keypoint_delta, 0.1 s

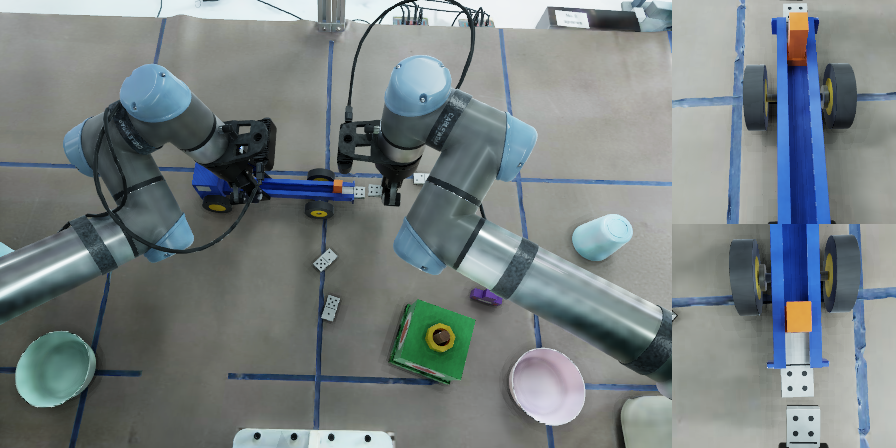R 106 749 346, 0 100 0, 8 0 100, 22. L -130 765 357, 35 94 0, -4 1 -100, 33. Camera 807, 1 94 35, 100 -1 0

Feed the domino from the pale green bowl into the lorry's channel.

R501505499504500521500500478 L500500500501500533499500467
